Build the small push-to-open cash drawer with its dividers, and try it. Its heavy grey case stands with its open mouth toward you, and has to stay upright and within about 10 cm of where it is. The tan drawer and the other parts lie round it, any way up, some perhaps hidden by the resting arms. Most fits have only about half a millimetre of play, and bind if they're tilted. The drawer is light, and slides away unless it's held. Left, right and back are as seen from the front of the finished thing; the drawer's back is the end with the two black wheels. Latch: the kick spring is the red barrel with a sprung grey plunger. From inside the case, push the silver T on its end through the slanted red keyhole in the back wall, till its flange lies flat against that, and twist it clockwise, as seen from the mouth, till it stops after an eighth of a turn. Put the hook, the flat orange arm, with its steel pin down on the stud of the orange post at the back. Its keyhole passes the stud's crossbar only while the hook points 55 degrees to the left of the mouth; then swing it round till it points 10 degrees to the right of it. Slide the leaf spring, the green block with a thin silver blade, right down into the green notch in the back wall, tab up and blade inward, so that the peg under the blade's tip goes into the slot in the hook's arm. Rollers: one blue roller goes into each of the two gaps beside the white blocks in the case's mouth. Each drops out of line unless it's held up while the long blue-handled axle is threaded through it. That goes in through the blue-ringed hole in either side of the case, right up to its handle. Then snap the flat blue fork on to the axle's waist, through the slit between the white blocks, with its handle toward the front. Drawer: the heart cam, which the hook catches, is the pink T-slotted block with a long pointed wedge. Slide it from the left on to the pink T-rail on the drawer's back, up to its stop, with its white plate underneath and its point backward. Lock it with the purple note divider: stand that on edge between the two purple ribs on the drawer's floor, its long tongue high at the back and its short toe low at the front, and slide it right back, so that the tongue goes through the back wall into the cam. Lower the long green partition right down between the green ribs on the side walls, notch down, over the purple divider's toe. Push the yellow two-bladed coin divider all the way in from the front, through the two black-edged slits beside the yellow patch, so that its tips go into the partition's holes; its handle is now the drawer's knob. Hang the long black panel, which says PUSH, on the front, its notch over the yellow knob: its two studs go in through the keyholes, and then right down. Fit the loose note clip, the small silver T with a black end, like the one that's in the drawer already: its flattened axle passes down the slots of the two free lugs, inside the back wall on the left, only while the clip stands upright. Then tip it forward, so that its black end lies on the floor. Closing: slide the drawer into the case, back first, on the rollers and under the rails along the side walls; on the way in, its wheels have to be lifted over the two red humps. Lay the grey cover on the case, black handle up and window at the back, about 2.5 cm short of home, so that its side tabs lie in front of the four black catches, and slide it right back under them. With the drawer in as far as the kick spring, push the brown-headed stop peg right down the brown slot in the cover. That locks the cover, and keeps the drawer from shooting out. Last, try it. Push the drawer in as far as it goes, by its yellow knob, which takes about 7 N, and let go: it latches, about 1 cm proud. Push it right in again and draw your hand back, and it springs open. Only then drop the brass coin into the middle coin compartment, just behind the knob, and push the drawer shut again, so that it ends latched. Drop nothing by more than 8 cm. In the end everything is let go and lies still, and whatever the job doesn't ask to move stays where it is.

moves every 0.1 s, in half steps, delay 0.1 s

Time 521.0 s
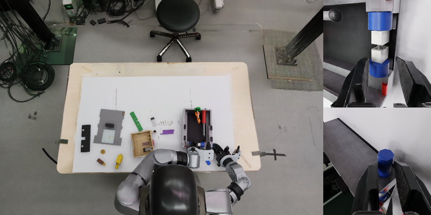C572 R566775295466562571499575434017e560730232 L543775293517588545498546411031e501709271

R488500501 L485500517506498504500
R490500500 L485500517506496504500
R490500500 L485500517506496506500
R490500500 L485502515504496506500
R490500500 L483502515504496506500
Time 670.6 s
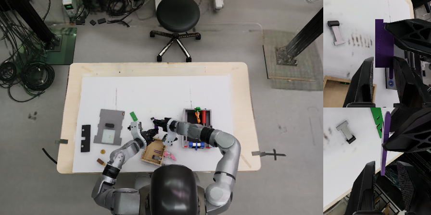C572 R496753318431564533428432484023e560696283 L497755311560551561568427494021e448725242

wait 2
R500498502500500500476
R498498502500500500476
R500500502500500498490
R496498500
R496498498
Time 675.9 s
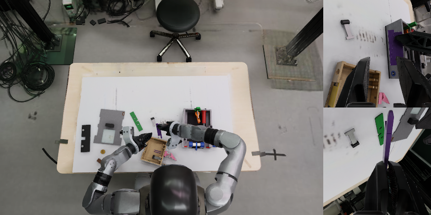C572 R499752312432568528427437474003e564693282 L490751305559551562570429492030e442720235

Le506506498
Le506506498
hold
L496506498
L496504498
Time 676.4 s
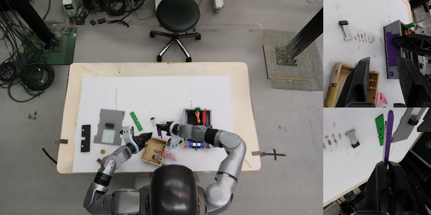C572 R499752312432568528426437474003e564693282 L490750305560550562569428491030e443720235

L496504498
L498504498
L498504500
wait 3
R507500484504490494497 L471502487506504510470
R515500469507480486497 L443500473513508515470
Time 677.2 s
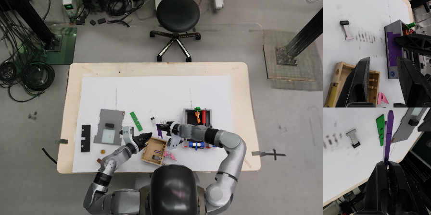C572 R500752312433569527426439472003e564692282 L489750304560551562570429491017e442719233

R516502463507476484497 L435498471517508519483
R512506457507472482497 L443496473523510521500
R512510453507468478497 L446500467527512525500
R510514451509464476497 L448508458531512531500
R508516452509462474497 L458510460534514532500
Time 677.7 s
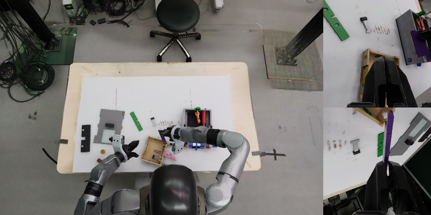C572 R502752304437576519426450454003e565688282 L476753295557552564578441479000e439713224

R504518456511462473497 L474516459534514532500
R500520456511462473497 L484520459532516533500
R498522460509462476497 L502530454530516533500
R496524464509462476497 L512538449530516535500
R495524470509466476497 L534544450527516531500
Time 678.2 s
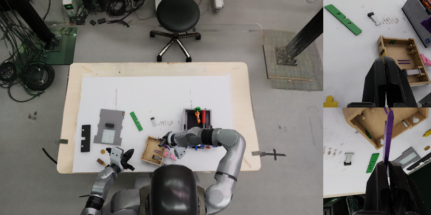C572 R502755295448585509436468430003e560685285 L472757286551549570586468460000e442710214

R493524476509468476497 L550548452523516529500
R495520484507476482497 L548542460517512523500
R493522488509476480497 L545540478511510518500
R489526486511472477497 L546538494507508512500
R477532489513466475497 L532530496500506506500
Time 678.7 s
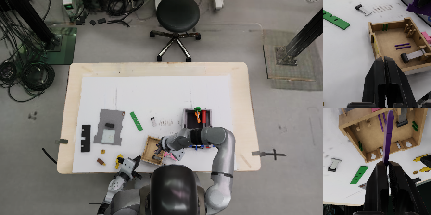C572 R499759290460592503451481415003e550685287 L481765281549546574586490450000e449715209

R474534495513464475497 L518516491
R472536505511470477497 L507510486
R479534511509478480497 L505506488
R483530515509486484497 L505506488
R489524515507490488497 L506504492
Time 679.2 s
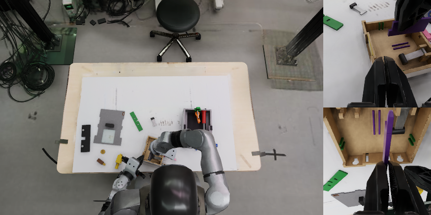C572 R491765287474597501472493404003e534687285 L483767281549546574585492448000e451718211

R497522512506494494497 L504504492
R502522510 L504504492
R504522506 L504504492
R502520502 L504504492
R502518502 L504502494
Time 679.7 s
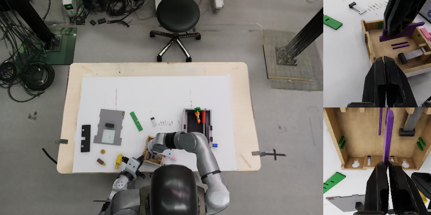C572 R490769289477597503476497403003e529690284 L483767281549546574585492448000e451718211

R502518502 L504502494
R502518502 L504502494
R502514502 L504502494
R502510502 L504502494
R502508500 L504502494
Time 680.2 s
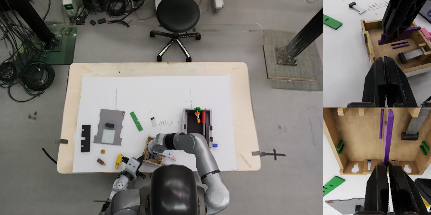C572 R490771289477597503476497403003e529692283 L484768281549546574585492448000e451718211

R502508500 L502502496
R504506500
R502506500
R502506500
R504506500
R504506500
R504506500
R504506500
R504506500
R502506500
hold
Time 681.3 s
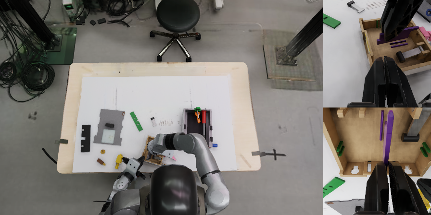C572 R490772289478597503476497403003e529692283 L484768281550547573585491448000e451718210

hold
hold
hold
L496508498
L492518496500504502500
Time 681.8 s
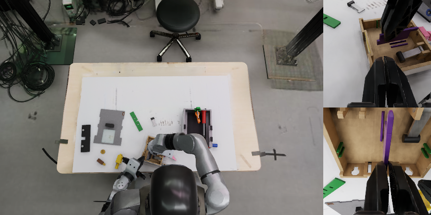C572 R490772289478597503475497403003e529692283 L484768280549547573585492448000e451718211

L494522496
L498518498
L498516496
L498514496
L500512496
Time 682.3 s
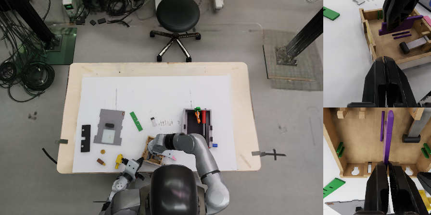C572 R490772289478597503475497403003e529693283 L483772279550547572584492447000e451719212

L500512496
L498514492
L495518488
L495520488
L495520488
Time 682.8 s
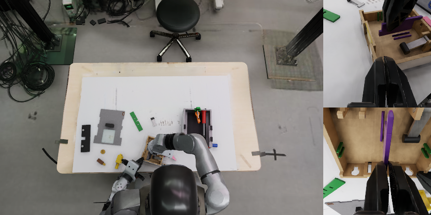C572 R490772289478597503475497403003e529693283 L483772279551544574584493446000e452720212

L495520488492500502500
L495520488492500502500
L498518490492500502500
L498518490492500502500
L496518490490500502500
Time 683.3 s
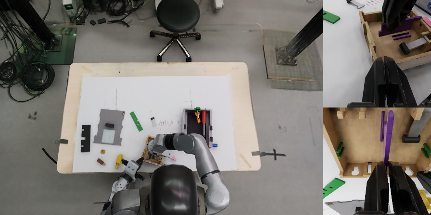C572 R490772289478597503475497403003e529693283 L483772279552543574584494446000e453720212

L498518490492500502500
L498518490492500502500
L496518490492498502500
L496520490490498502500
L498520490490500502500
L498518490492500502500
L498518490492500502500
R500504500 L498518490490498502500
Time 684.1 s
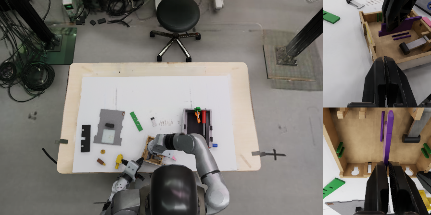C572 R490772289478597503475497403003e529693283 L483772279552543574584494445000e453720212

R502508500502502498497 L496518490490498502500
R502510500502504498497 L498518490490500502500
R502510500502506500497 L497518488492500502500
R502506502 L495518488492500502500
L495518488492500502500
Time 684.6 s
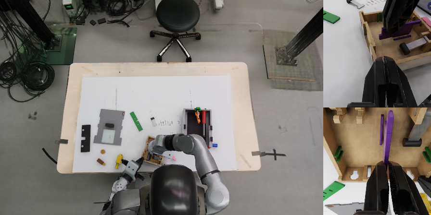C572 R491774289478597504474498403003e528694282 L483772280551543574584494446000e453720212

L495520488490500502500
L495520488490498502500
L495520488490498502500
L498518490490500502500
L498518490490500502500
L497518488490500502500
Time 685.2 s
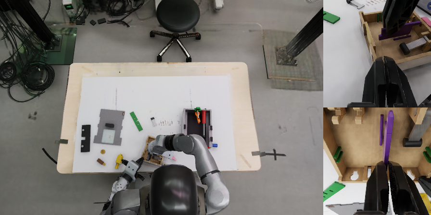C572 R491774289478597504473498404003e528694282 L483772280552543574584494445000e453720212

L497518488492498502500
L496518490492498502500
L495518488492500502500
L495520488490500502500
L495520488490500502500
R500504500 L495520488490498502500
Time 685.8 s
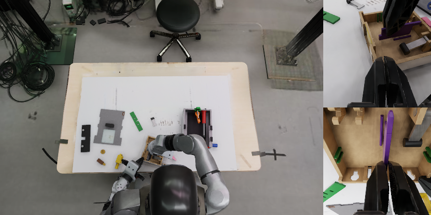C572 R491774289478597504473498404003e529694282 L483772280552543574584494446000e453720212

R500508500 L496518490490498502500
R502510500 L496518490490500502500
R500510498502498500497 L497518488490500502500
R500508496 L495518488492500502500
R500508496 L495518488492498502500
R500506494 L495518488490498502500
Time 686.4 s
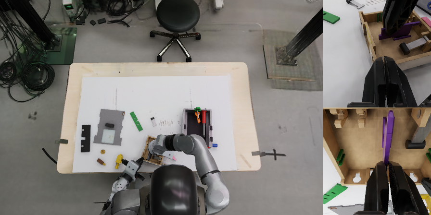C572 R491775289478597505472498404003e529695282 L483772280552543574584494445000e452720212

R500508494 L495520488490498502500
R500508494 L497518488490500502500
R500506494 L497518488492500502500
R500506494 L495518488490500502500
R500508494 L495518488490500502500
R500508494 L495518488490498502500
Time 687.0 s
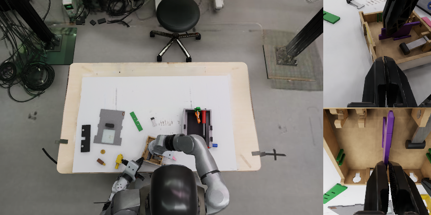C572 R491775289478597505472499404003e529695282 L483772280552543574584494445000e452720212

R500506496 L495518488492498502500
R500506496 L496518490492498502500
R500508496 L497520488490500502500
R500508494 L497520488490500502500
R500506496 L495518488490500502500
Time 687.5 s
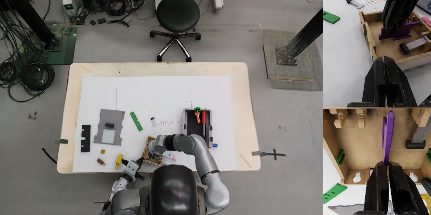C572 R491775289478597505472499404003e529695282 L483772280551543574584494446000e452720212

R498506494 L496518490492500502500
R498504494 L496518490492500502500
R498504494 L495518488490498502500
R498504494 L495518488490498502500
R498504494 L497518488490498502500
R498504496 L497518488492500502500
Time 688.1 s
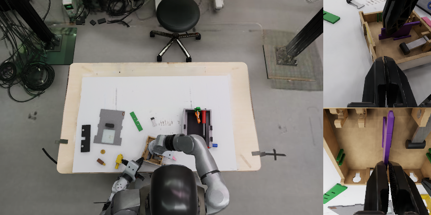C572 R491775289478597505472499404003e529695282 L483772280551543574584494446000e452720212

R498504496 L497518488492500502500
R500504496 L495518488490500502500
R500504494 L495520488490500502500
R500504494 L495518488490498502500
R500504494 L496518490492498502500
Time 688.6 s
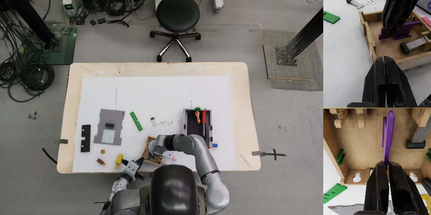C572 R491775289478597505472499404003e529695282 L483772280552543574584494445000e452720212

R500504492 L496518490492498502500
R498504492 L497518488490500500500
R498504492 L497520488490500502500
R498504494 L496518490490498502500
R498504496 L496518490492500502500
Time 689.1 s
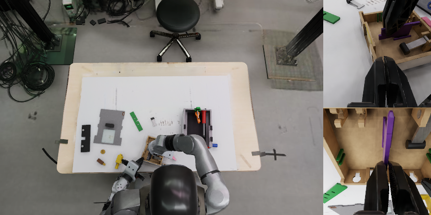C572 R491775289478597506472499404003e529695282 L483772280551543574584494445000e452720212

R498504496 L495518488490500502500
R500504496 L495518488490498502500
R500504494 L496518490490498502500
R500504494 L496518490492498500500
R500504494 L497518488492500500500
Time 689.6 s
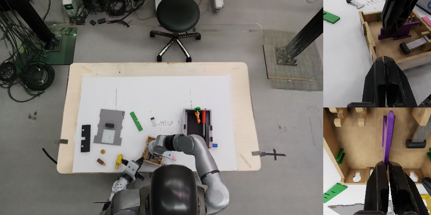C572 R491775289478597505472499404003e529695282 L483772280551543574584494445000e452720212

R500504494 L495518488492500502500
R500504494 L495518488490500502500
R500504494 L495520488490498502500
R500504494 L496518490490498502500
R500504494 L495518488490498502500
R500504494 L497518488490498502500
R500504494 L497518488490500500500
